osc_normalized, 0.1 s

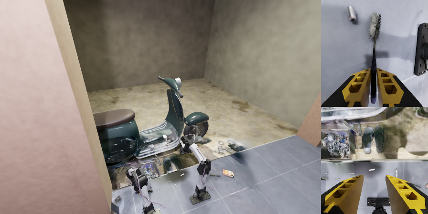R 336 -222 448, 36 0 -93, -1 -100 0, 46. L 223 281 207, -37 -31 -87, -92 2 39, 10. Camera -652 376 1635, 83 -28 -49, -32 -95 0

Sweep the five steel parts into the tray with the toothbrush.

[-0.002, 0.001, -0.001, 0.000, 0.000, 0.000, 0.02, 0.069, -0.007, 0.003, -0.002, -0.016, 0.006, 1.00]
